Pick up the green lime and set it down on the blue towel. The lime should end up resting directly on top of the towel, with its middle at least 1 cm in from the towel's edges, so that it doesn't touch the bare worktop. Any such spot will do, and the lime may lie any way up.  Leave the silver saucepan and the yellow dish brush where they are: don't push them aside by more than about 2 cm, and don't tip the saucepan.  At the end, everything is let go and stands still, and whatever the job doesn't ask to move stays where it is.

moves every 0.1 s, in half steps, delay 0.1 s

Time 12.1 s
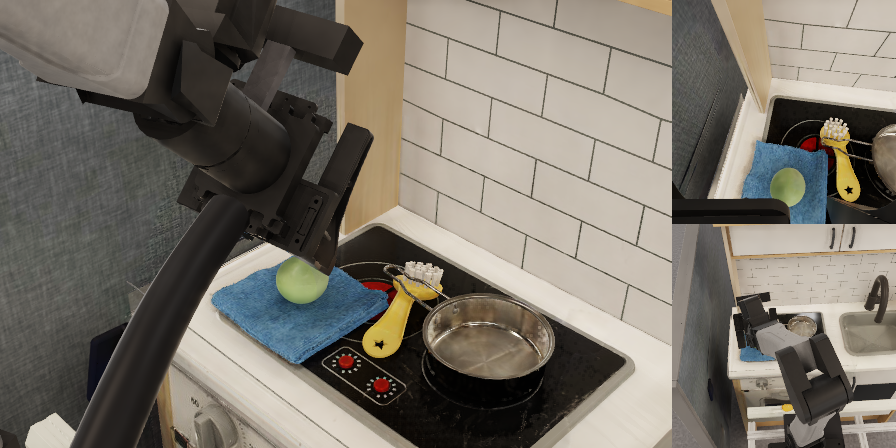C534 R492608404541571557581501441074

R488456477492502501500
R496484480490502502500
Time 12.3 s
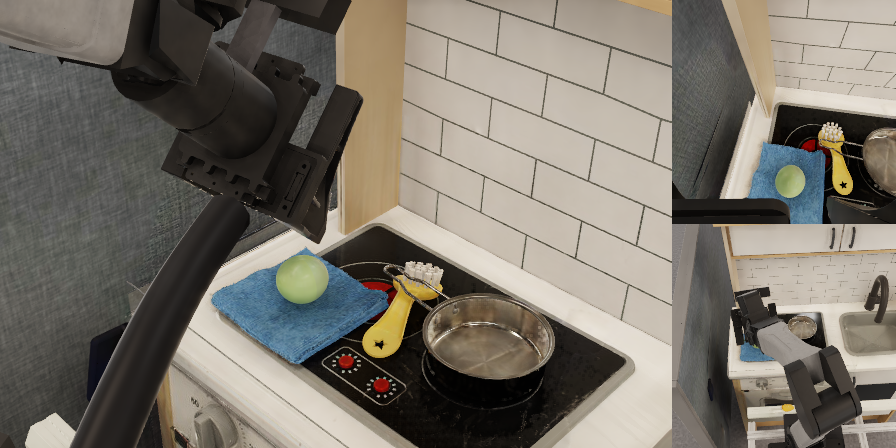C534 R491602404541570558581501441074

R496492483490502502500
R498486493
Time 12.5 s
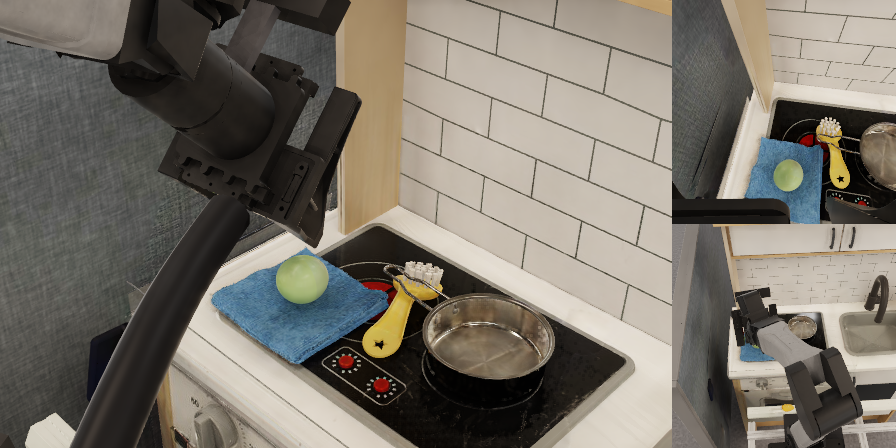C534 R490603402541572556581500441074

R500482497
R502480501
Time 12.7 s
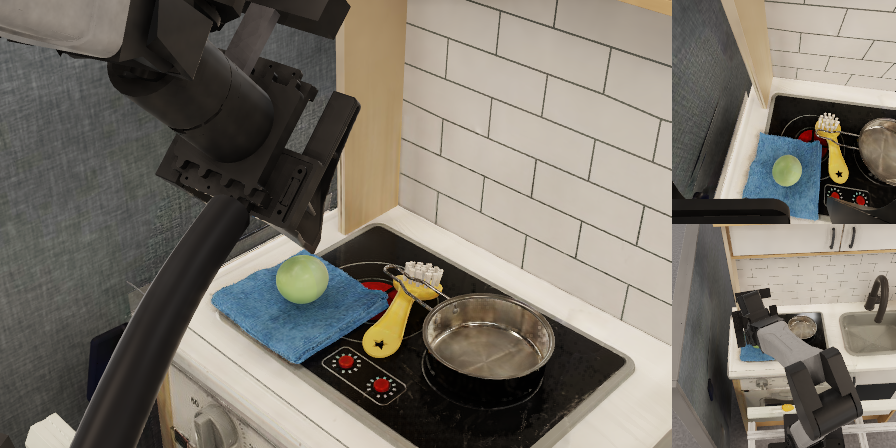C534 R490603401540574554580500440074

R502484501
R502490501
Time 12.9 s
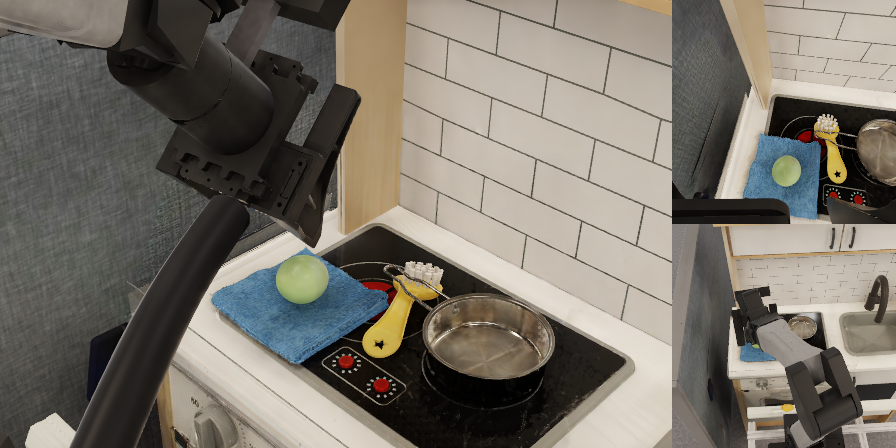C534 R490601401541574554580499440074

R500496500
R500494500
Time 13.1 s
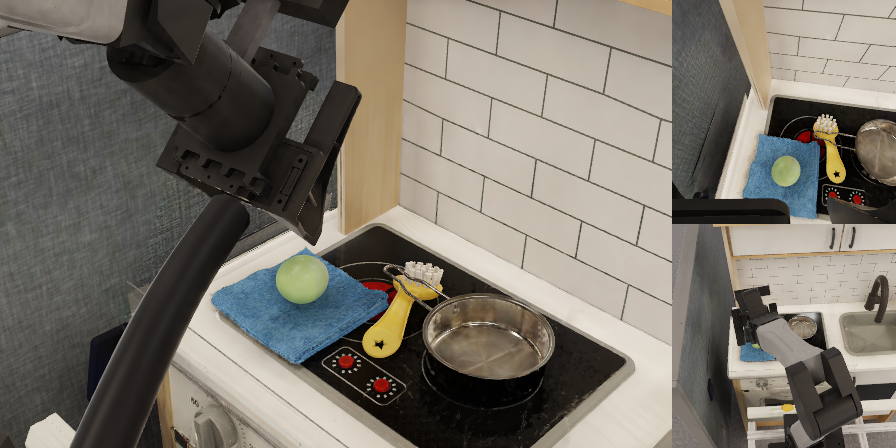C534 R490601401541574553580499440074

R500494503
R500494503
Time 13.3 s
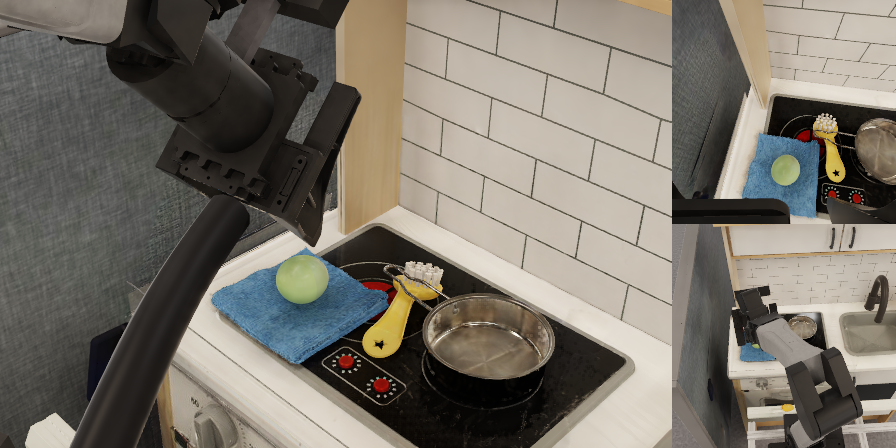C534 R490601401541574553580499440074

R500496503
R500496503
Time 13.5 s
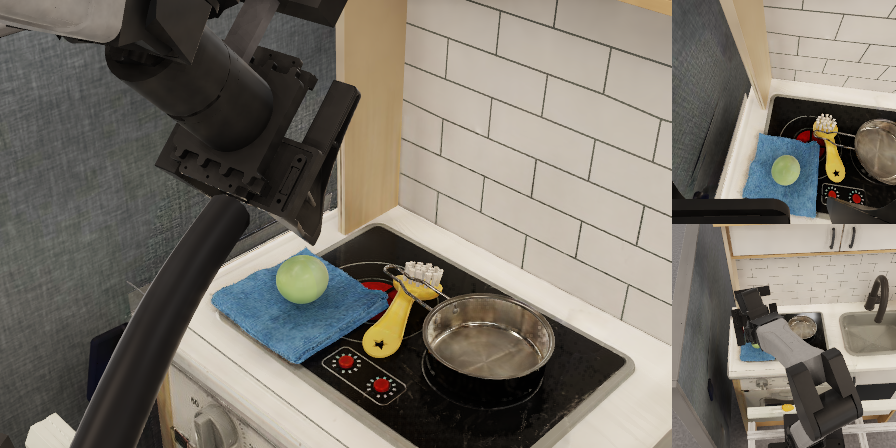C534 R490601401541574554580499440074

hold
hold
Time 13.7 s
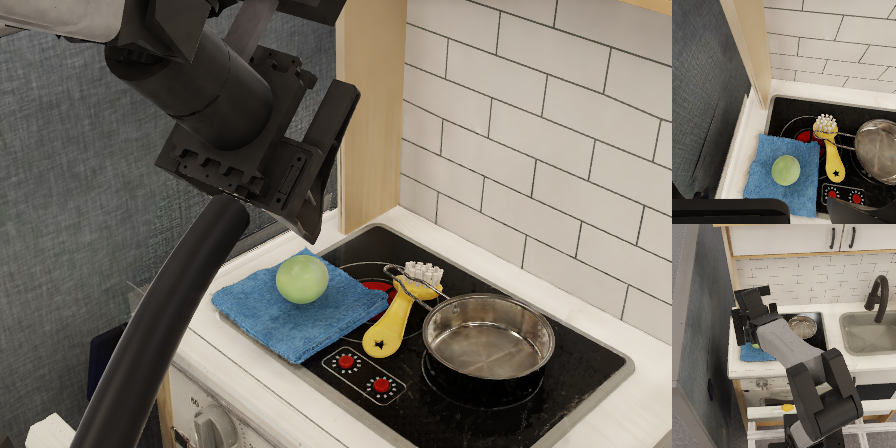C534 R490601401541574554580499440074

hold
hold
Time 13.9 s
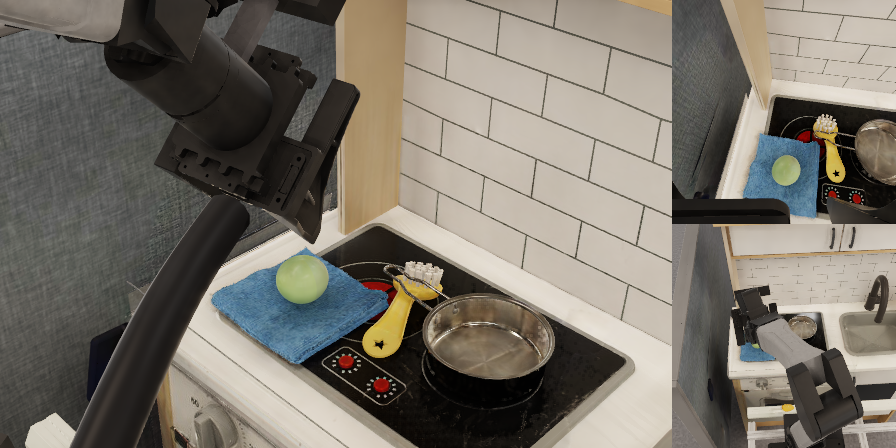C534 R490601401541574554580499440074

hold
hold
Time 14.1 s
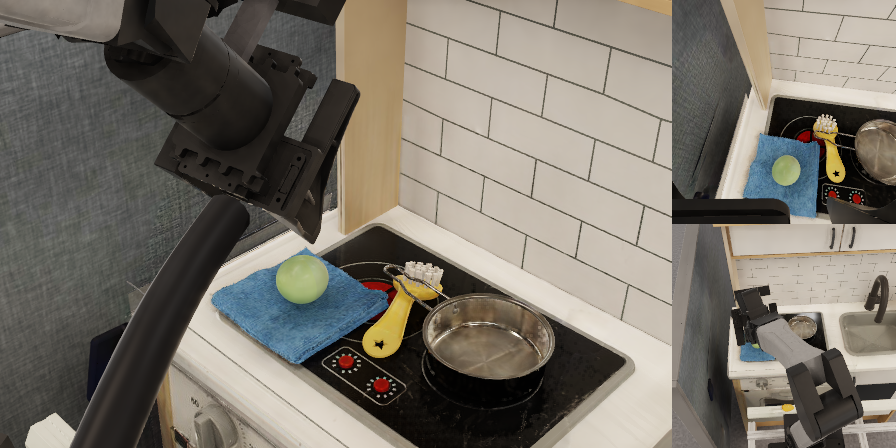C534 R490601401541574554580499440074

hold
hold
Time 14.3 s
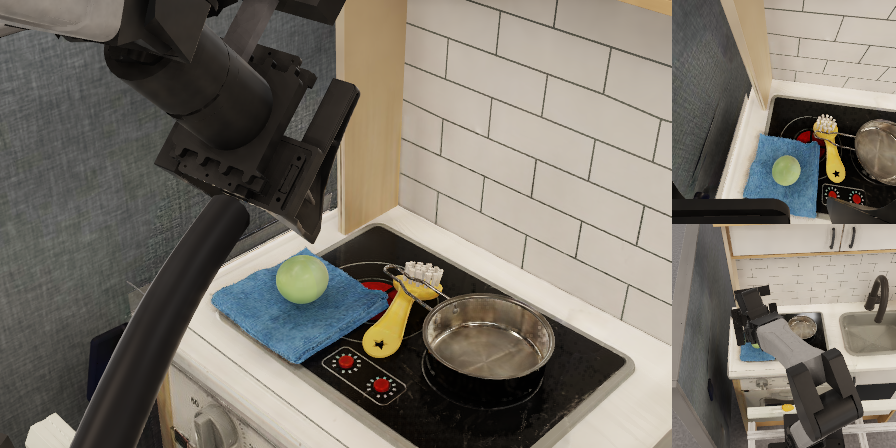C534 R490601401541574554580499440074

hold
hold
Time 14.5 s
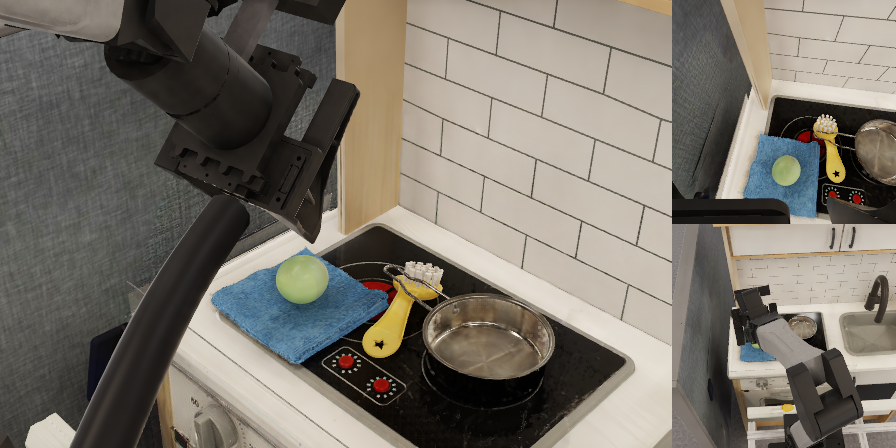C534 R490601401541574554580499440074

hold
hold
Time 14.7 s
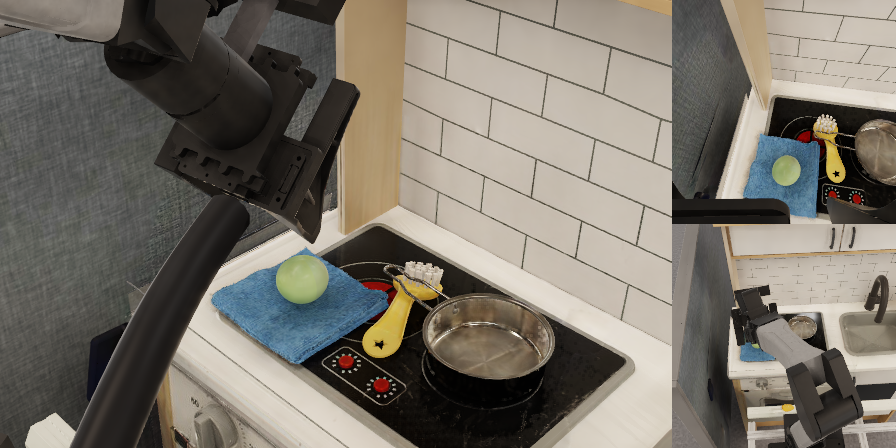C534 R490601401541574554580499440074

done
